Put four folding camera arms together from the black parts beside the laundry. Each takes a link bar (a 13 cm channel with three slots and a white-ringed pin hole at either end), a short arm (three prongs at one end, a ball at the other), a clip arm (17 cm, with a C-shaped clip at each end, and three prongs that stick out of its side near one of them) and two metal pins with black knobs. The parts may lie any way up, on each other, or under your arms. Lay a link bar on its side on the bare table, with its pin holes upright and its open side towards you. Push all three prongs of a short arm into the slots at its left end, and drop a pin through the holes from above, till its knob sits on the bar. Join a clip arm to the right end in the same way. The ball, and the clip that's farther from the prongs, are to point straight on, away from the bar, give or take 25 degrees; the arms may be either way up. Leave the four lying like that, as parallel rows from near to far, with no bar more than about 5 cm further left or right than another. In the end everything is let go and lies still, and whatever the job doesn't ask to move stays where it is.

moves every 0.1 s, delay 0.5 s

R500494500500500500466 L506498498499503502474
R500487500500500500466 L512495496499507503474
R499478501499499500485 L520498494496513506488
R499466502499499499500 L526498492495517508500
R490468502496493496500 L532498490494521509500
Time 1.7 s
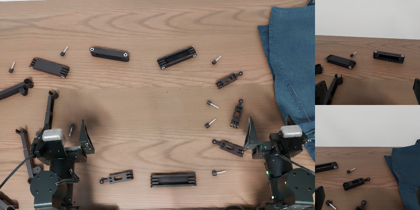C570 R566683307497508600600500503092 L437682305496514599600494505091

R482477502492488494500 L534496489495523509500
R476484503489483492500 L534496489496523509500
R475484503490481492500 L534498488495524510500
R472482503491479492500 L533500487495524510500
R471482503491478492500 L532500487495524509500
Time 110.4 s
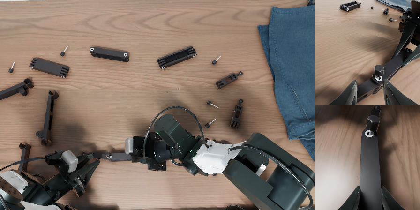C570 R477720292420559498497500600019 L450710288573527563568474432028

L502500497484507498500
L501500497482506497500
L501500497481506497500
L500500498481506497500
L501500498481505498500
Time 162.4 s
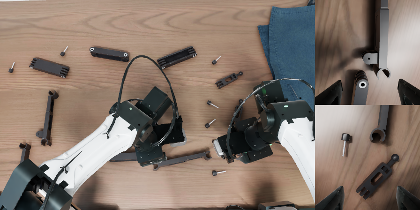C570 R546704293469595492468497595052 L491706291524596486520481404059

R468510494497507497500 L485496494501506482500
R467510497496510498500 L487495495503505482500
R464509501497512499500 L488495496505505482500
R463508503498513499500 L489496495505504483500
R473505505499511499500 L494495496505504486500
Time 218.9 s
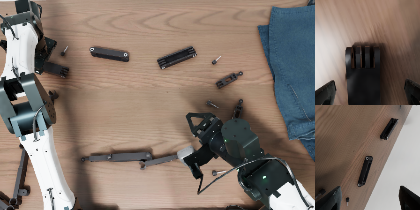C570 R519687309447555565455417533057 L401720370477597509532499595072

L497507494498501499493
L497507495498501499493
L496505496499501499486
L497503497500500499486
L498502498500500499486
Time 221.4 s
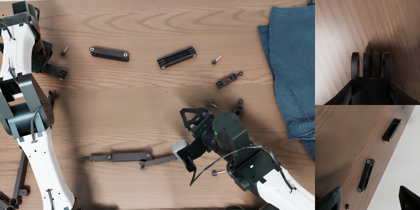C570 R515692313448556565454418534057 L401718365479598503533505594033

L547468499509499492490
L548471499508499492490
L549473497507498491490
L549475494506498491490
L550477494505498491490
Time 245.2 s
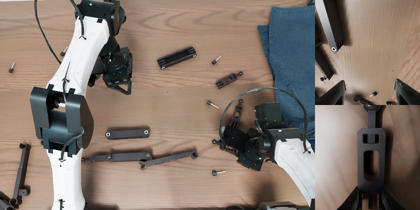C570 R556723293480598508542501591021 L476693335525593473497529596052

R468483506511487503490 L501486480501504497500
R465488509513486504490 L505493478499507494500
R465489510514487505490 L510495480499509490500
R466492507513487506490 L516494481500512485500
R467495504511487505490 L521493481501514481500
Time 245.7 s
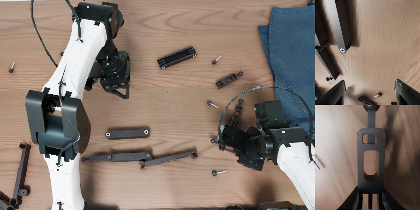C570 R553715293479597511536498593021 L475690332525593472497530596052

R467495503511487505490 L518490488510531476500
R467495503511486506490 L514488495519547471500
R468496503511487506490 L510487499527560468500
R468496503511486505490 L508488499530566466500
R467498503510485505490 L507488500531568466500
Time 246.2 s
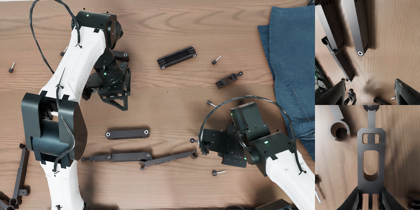C570 R538711297471593523516481597021 L475692323528588463508536593052

R468499503510484504490 L507488500532570466500
R468500503510483505490 L507489500532571465500
R467499502510483505490 L507489500532571465500
R465499501510482506490 L507489500532571465500
R464498501510481506490 L507489500532571465500
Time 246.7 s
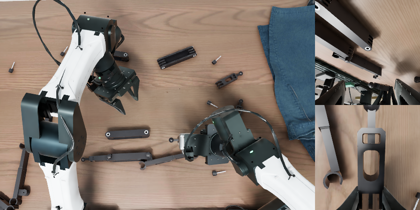C570 R523708301458584533500464593021 L477692320534585460566508575052

R468495501510483507490 L508491494523553472500
R471492501510484507490 L509493487513535479500
R473487502511485508490 L512493483507521483500
R475488501510485507490 L515492483505514484500
R481490499507488505490 L515490488505510486500
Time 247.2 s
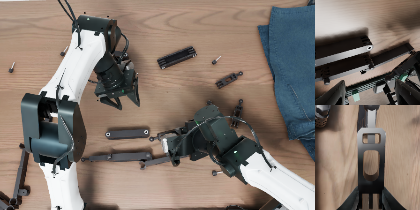C570 R508706306444574538486447584021 L476692320534585459592461497052

R487493498504492503490 L516489489504508486500
R491492499503494503490 L516490489504507486500
R493492500502496503490 L516490488503507487500
R494493500502496502490 L515489492504505489500
R494493500502497502490 L515488494505505489500
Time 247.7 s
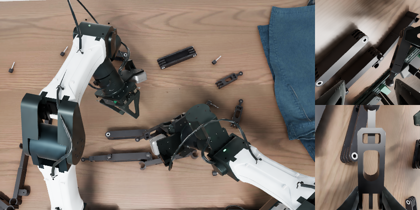C570 R498704309432563537479434572021 L476694315535581453574445461052

R494493500502497502490 L515488494505505489500
R495493501501498502490 L516489494505505488500
R496494501 L517489493505505487500
R497495501 L516489493505505487500
R499498501 L514488495505504489500
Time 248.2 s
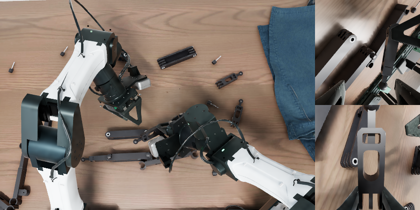C570 R497704308430562536476433570021 L478695311540576449566438457052

L513488498505503491500
L511489500505502493500
L510489500505501494500
L510489500505501494500
L510489500505501494500
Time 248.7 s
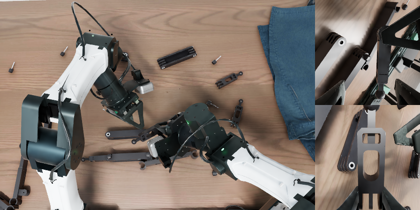C570 R495702309429561535476432569021 L480695308544573448558432455052

L508491500503501495500
L505495500502501497500
L502498500
hold
hold
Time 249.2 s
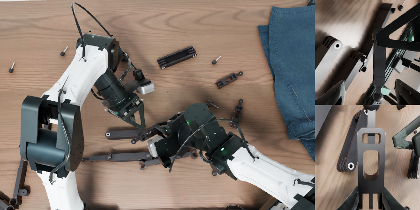C570 R495702309428560535476432569021 L481694308546572449555431452052

hold
L503503495500499501500
L506507490500499502500
L507509488499498503500
L506509490498497503500
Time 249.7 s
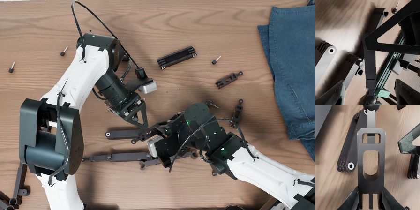C570 R495702309428560535476432569021 L483692308548572450552430450052

L505509493498497502500
L504509493498497502500
L504508493497497502500
L504507494497497502500
L503506495498497502500
L503506495498498502500
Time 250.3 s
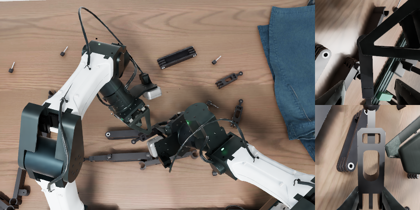C570 R495702309428560535476432569021 L485695305547573451552432448052

L503506496498498502500
L503506497498498501500
L502505497498497501500
L501503497498497501500
L500501498498498502493
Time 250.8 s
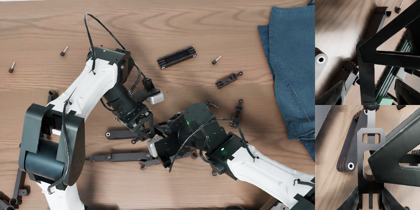C570 R495702309428560535476432569021 L487698303547573451552432448052

L500501499498498502493
L500501500498498502486
L500501500498498501486
L500501500499499501486
L500501500499499501486
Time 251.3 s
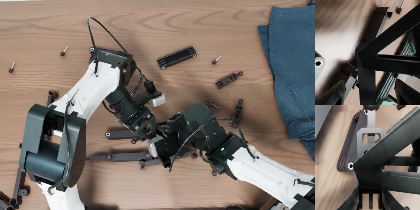C570 R495702309428560535476432569021 L488700302548573452552432449050

L500501500499499501486
L500501500500500500487
L500500500499500499489
L502499499499500499491
L502499499499500498492
